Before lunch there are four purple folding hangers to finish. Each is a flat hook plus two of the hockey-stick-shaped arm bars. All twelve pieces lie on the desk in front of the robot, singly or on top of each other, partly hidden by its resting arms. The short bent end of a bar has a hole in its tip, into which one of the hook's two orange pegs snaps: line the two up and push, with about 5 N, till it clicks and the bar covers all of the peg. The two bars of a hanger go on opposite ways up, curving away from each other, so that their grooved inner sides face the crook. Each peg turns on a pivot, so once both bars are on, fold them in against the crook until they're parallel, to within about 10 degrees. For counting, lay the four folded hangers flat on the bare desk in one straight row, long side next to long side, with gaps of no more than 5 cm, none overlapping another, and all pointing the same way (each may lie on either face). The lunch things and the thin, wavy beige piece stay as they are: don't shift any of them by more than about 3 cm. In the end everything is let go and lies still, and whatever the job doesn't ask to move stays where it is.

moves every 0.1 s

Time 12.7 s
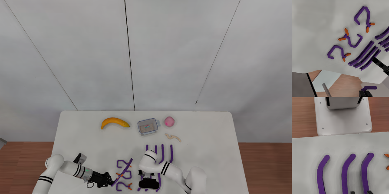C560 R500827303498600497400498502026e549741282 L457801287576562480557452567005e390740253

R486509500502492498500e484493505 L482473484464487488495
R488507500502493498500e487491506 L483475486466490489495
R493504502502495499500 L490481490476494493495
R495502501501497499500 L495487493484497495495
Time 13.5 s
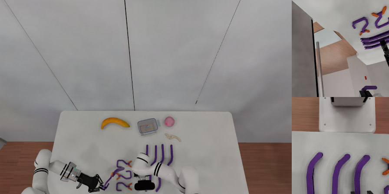C560 R495830303500600499400500493026e542739283 L451792281587538468541483590005e395737263

R502500502
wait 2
R502504497
R502507493
R501514492
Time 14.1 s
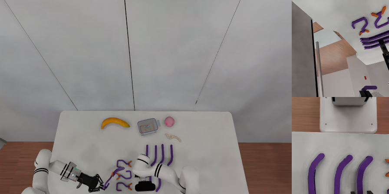C560 R496832302501600500400501493026e543740282 L451792281587538468541482590005e395737263

R499518493500499501500
R500516495e500500500
R500512497e498497502
R499507501500500500495
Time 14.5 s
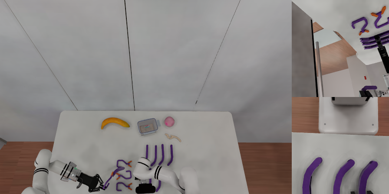C560 R496838300500600500400500492026e543741282 L451792281587538468541482590005e395737263

R500506501500500500495
R498504498500500500491
R499503498500500500493
R499502498500500500480e499494505
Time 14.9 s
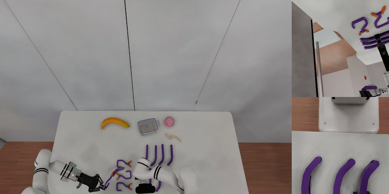C560 R496840300500600500400500492015e542741281 L451792281587538468541482590005e395737263

R499502499500500500483e500493506
R499500501500500501490 L503500500
R500499501500500500490 L506501500500499501495
R501495500500500500490 L514503500501498501495e491502487
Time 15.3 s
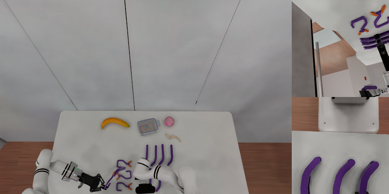C560 R496839300500600500400500492012e543739283 L453792282587539469540482590005e394738261

R500492499 L519505500501497502495
R499477501501498504490 L525505500501496502495
R499463503503495507490e530480515 L529507500502496503495
R499451510512487519490e567479509 L530507500502496503495
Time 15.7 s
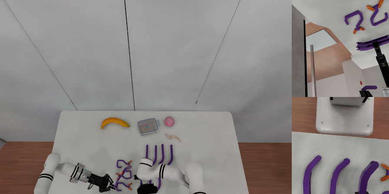C560 R493828300489599504402490484012e553735285 L465794282587543474536482591005e392741255

R497442516519479530490 L528508499502497502495
R503442518524478532490 L523507498502498502495
R504443520527481531490 L519505499501498502495
R502443516530483530490 L512504499
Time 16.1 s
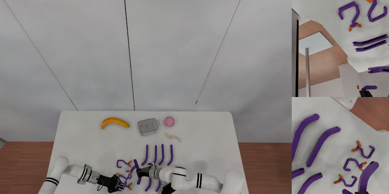C560 R490803307441577525426462444012e587729275 L474796283586545478533480592005e392743252

R501443515532485529490e554489448 L507504498500499501495
R500444513534488528490 L503503498
R500442516535491528490 L500502499
R498446511535493526490 L499501499
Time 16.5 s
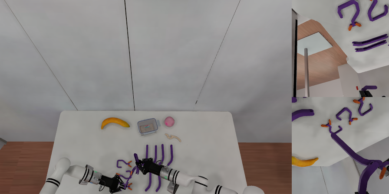C560 R489779313413529539453475415012e601729260 L476796283586546479533480592005e393744251

R496448509535495524490 L499501499
R492474495521498516490 L499501499
R490497486508499508490 L499501499
R493504490502500503490
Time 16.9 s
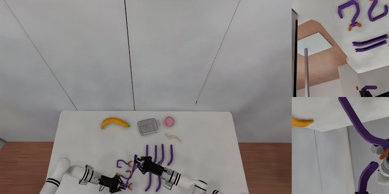C560 R486770312408501540460491409012e597738255 L475796283586546479533481592005e393744251

R497501497
hold
hold
hold
R499501499499499500490
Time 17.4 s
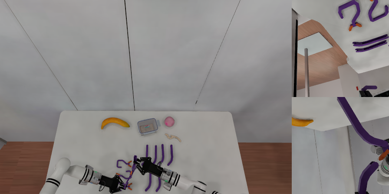C560 R486770311409500541460491409011e597739254 L475796282586546479533481592005e393744251

R498502498498499499490
R498504496
R498505495
R497507493
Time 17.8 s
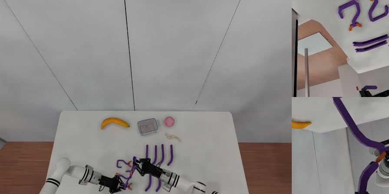C560 R485771310408501540460490409011e597739254 L475796282586546479533481592005e393744251

R496508492
R496509491
R496509491
R497507493
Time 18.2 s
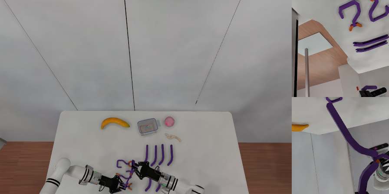C560 R483774306408501540460490409011e596742252 L475796282586546479533481592005e393744251

R498506494
R499504495
R499503497
R499502498
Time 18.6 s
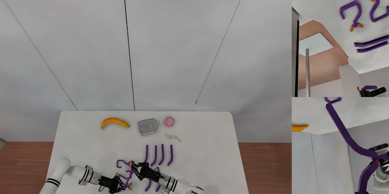C560 R483775306408501540460490409011e595742251 L475797282586546478533481592005e393744251

R499502498
R499502498
R499503498
R499502498
R500502498
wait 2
R501500501500500500514
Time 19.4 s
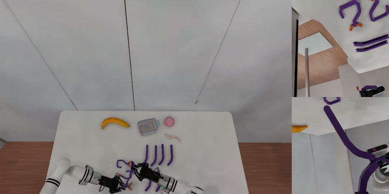C560 R483776305408501540460490409012e595742251 L475796282586546479533481592005e393744251

R501499501500500500509
R504499500500500500513
R506497500500500501507 L500501497
R517499495496500502505 L500501497
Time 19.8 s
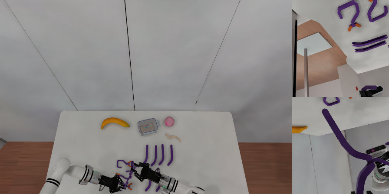C560 R485776304408502539461488409025e596741251 L475796283586546479532480593005e393744251

R527503491491500502500 L500501498
R518513498475502503514 L497501502505502502495
R503518507461503505514 L495501507510502503495
R495519510457504506524 L489501517519504507495
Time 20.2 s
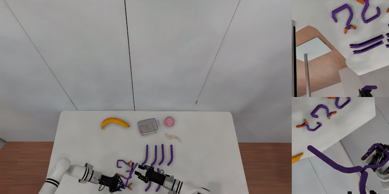C560 R489783303409514538460448424041e599735254 L474796284584551481537472589005e391742251

R494519511458505505517e497491520 L484501524526507510495
R493520510458508505520e495493517 L481501529530509513495
R493520510459509504512 L481502530532510514495
R493520509458511505507 L480505531532512515495
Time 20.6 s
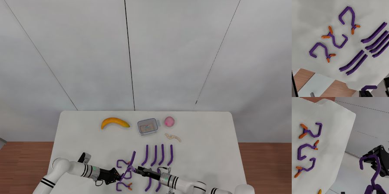C560 R487793306412532535459411478063e597731263 L467797295571570497556446564005e387737251

R493519511459513504500 L479509531530513517495
R492520509458515504500 L480514531529515518495
R490519509460516503500e485494521 L482518530528516519495
R491520510461518502500e484497518 L482525530526516520495
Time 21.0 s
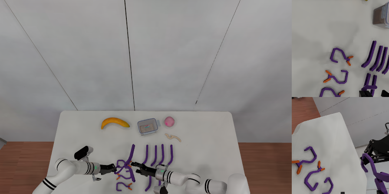C560 R485803310418549530466417544064e591728273 L459804307551585515581447525005e386735252

R491520510461519502500 L482529530526516520495
R490520509461521502500 L483533530524517521495e512516501
R489518510463522501500e471489526 L484536529522518522495
R489518508464524500500e472494520 L487533525518515520495
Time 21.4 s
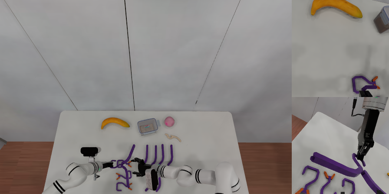C560 R483812313426564523491458590064e580724283 L450819319529589534596473489005e390740253

R489519509465525499500e479507509 L490528522516513518495
R488523508469524499500e485527495 L495519517512510513495
R489529502469524500500 L498512510507506509495
R492529498482513500500 L499506506503503504495
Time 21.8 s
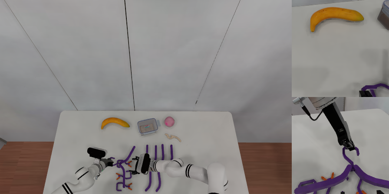C560 R480823317435574517522497598064e573731284 L447826325518588544596493475005e394744254

R490522498495503501500 L501502502
R495513497498502501500
R496503498
R497497502e500504497
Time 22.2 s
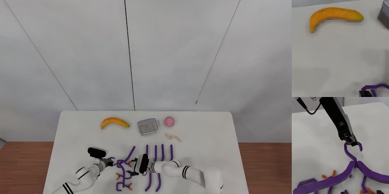C560 R479828316436575516524500597064e570736282 L447826325518588544596493474005e394744254

R497497502e501504497
R498499500
R498499500
R498498502
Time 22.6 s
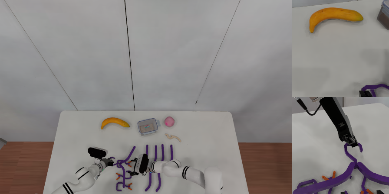C560 R478828316435574516524500597064e570737281 L448826325518588544596493474005e394744254

R498498501
hold
hold
R491499501
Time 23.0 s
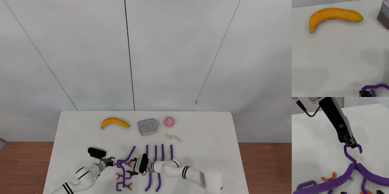C560 R478828316435574516525500597064e569737282 L448826325518588544596493474005e394744254

R481499502500502500500
R472499504
R468498507e473507502
R469498507e474510499
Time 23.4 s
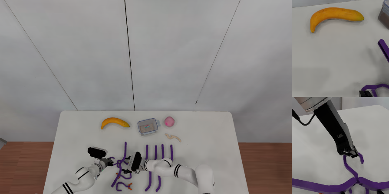C560 R468828319436575518526499596064e561737284 L447826325518588544596494474005e394744254

R471499504
R478499502 L502499500
R483498501 L502499500
R491498500
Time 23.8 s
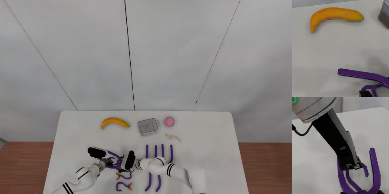C560 R461828320436575518526499597064e554739283 L447826325518588544596493474005e394744254

R495498499
hold
hold
hold
hold
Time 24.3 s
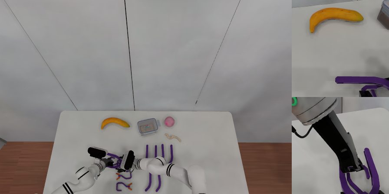C560 R461828320436574517526500597064e554739284 L448826325518588544596493474005e394744254

R504499498
R510499497
R528498497503496497500
R541496497505493494500
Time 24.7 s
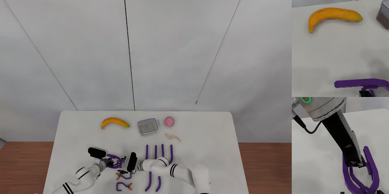C560 R466826317436575516521497598064e558736285 L448826325519588544596493474005e395744254

R542498509514485486486 L492502509500497501495
R536502517521476480486 L486503517500495501495
R527501520522470478477e493484510 L477504533500490500495
R526502520520470478484e491491506 L469506544500487500495
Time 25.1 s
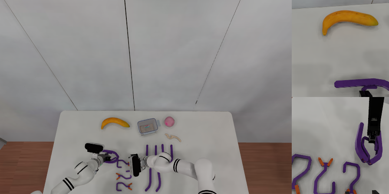C560 R479827323452586518481469593043e560728289 L440828335513588546599494484005e397743258

R526504518518470478480 L466506550501486500495
R525504517516469477487 L468506550501486500495
R524502518514469477493 L480514534501491500495e523505516
R523502517512468477500e481498502 L493521518501496499495e522510508
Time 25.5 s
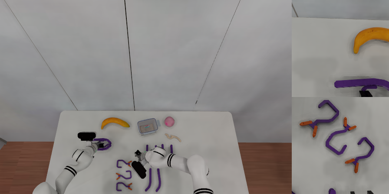C560 R489828331472594522430465563027e552723292 L428833352505587549600495500005e403743266

R524503517509468477500e480503499 L501522503
R525505515507468477500 L501513501
R521503513505470479500 L502507500
R519502512504472480500 L500506499
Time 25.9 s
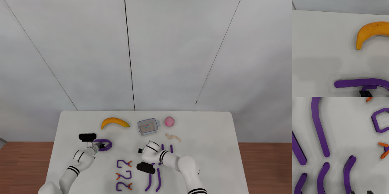C560 R499829337493597524402488518027e543723291 L428838353505587549600493501005e407745267

R514502509502481485500 L500503499499500500514
R509501505500488490500 L500502499499500500510
R504501501500494496500e496506497 L500501500500500500507
Re502505499 L499501499
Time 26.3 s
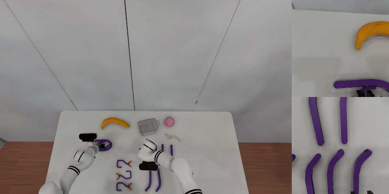C560 R502830339500597524400499502027e538724290 L429838353506587549600493501015e408745267

R504501499 L499501498
R504500500 L498501498
R504500501 L497502498
R504500501 L498501499
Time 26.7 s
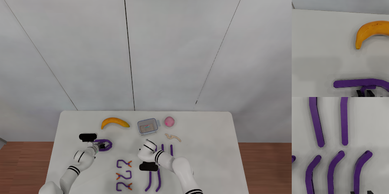C560 R502830339500597524400499502027e538725290 L429838352506587548600493501015e408745267

R503500501
R502500501
hold
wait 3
L500496500
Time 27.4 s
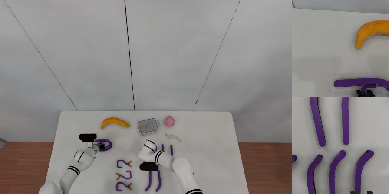C560 R502830339500597524400500502027e538725290 L429838352506587548600493501015e407745267

L500493500
L505482493499500501500
L509473486497500501500
L521482468495501502500
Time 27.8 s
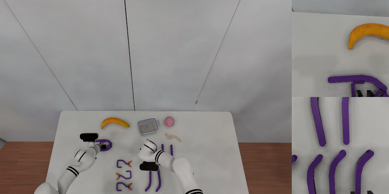C560 R502830339500597524400500502027e538725290 L433830348505589546600494501015e405744265

L530495451492500503500
L538503441491501503500
L540502443491502503500e517520487
L538502446492502503500e521520489
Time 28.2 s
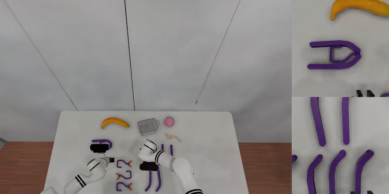C560 R502830339500597524400500502027e538725290 L447830325501594535600499501015e407749261

L538501449492501501500
L528501462494501501500
L519501476496500501500
L509500489
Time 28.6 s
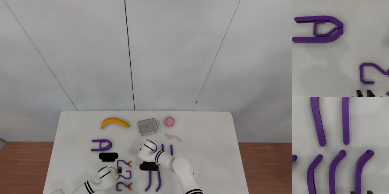C560 R502830339500597524400500502027e538725290 L457831311500596527600500501015e413753260

L505499497
L502499501
L502499501
L502499501
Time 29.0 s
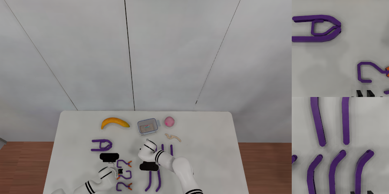C560 R502830339500597524400500502027e538725290 L458831311500596527600500500015e414753260

hold
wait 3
R500504496 L500503512
R499507492 L499505524
R499513491 L502511529
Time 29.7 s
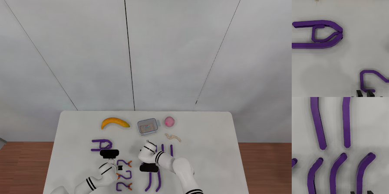C560 R503832338501597524400500503027e539726290 L457833317499596527600501500015e416752263

R498518492 L503517528
R499517495 L504515515
R498513497 L504511504
R498509498500500500494 L503508500
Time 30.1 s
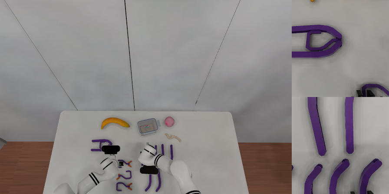C560 R503837337501597525400500502026e537729288 L457838323500596527600500501015e419752266

R497507498499500500494 L501506500e497496504
R497504499499500500490 L501505500500501500495e496495505
R497502499500500500493 L499503501500501500495
R497502499500499501481 L499503499500500500487
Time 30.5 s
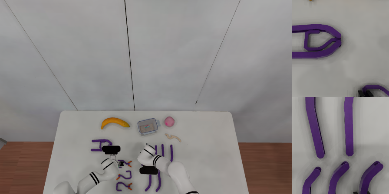C560 R503839336501597524400501502014e535731286 L458840323500596528600500500008e419751267

R498502500500500501484 L500503499500500500490
R499501500500500500490 L500501499500500500495
R499500499500500500490 L500500499500500500495
R499496498500500500490 L500496499500501500495
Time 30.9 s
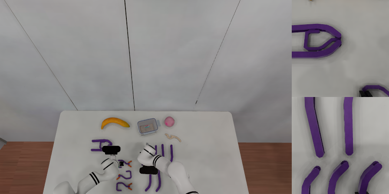C560 R502839336501597524400500502011e536730287 L458840323500596528600500500005e418750267

R499492499 L500492499e493494505
R502478501501498502490 L501480496498498496495e487491506
R502466501503496504490 L504468493496496493495
R506455498509486514490e582478510 L514465481488488481495
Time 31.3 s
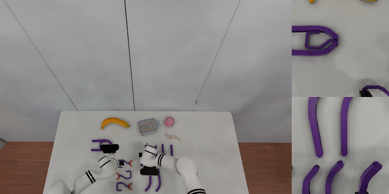C560 R500829333492596526400493495011e548724290 L461830320509597523599490505005e414748268

R508449494514478523490e610484493 L525467468479482470495
R513445491520476528490e616490470 L527469463474479468495
R516447491523478527490 L528470462472480469495
R512449487525479526490 L529470461470482471495e499509487
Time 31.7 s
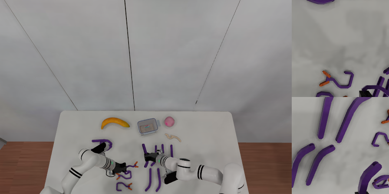C560 R501807329445574540418464455011e587721279 L473816306549587496580457542005e408748264

R511449485527481526490 L529470462468482472495e505511488
R510450482530484525490 L533469460465485473495
R508451482531486525490 L533468462464487474495
R506452480531489526490 L531468466465490477495
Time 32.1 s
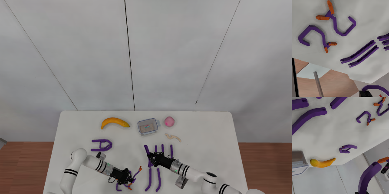C560 R504785322416528546447469421011e602729257 L485804290579555474551464578005e412752261

R503449480533492526490 L529470468466492479495
R501453478531496525490e479538487 L522477477475495485495
R499458478529498523490e470536500 L516484485484498490495
R496479482516499515490 L508491494493499494495
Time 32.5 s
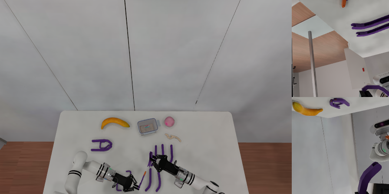C560 R505769314412481542459491409011e595743250 L493796282589529466540482590005e417753262

R491499484505499507490 L503496498
R494505490
R498501497
hold
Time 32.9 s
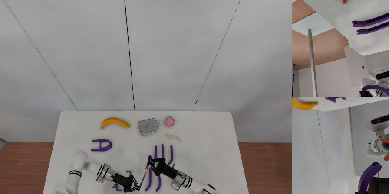C560 R504769311412476541459492409011e591747249 L493796282590527465540482590005e417753262

hold
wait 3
R500502497
R500504495499501499490
R499505494
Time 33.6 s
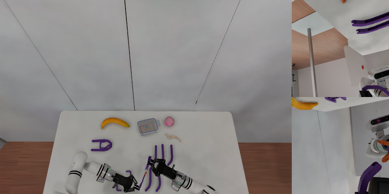C560 R503770310412476542459492409011e591747248 L494796282590527466540482590005e417753262

R499506494
R498508493e499500504
R496508491e497501504
R496507492
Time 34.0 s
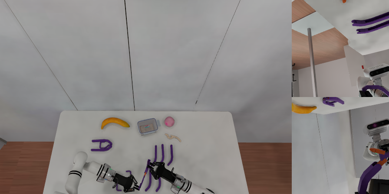C560 R503773307412477542459492409011e591748248 L494796282590527466540482590005e417753262

R496507492
R496507492
R496507493
R497505495
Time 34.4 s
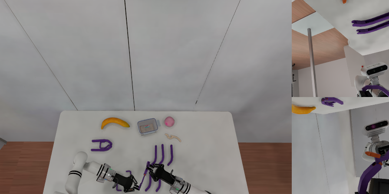C560 R502774305413476543458492410011e590749247 L494796282590527466540482590005e417753262

R498504496
R498503497
R499502498
R499502498
R499502498
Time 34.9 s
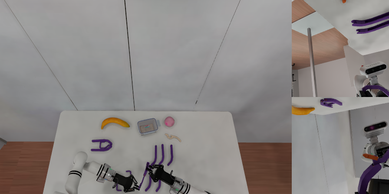C560 R502775304412477542458492409011e590750247 L494796282590527466540482590005e417753262

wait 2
R500501500500500500514
R500501501499500500509
R503501500499500500513
R506499500500500500507
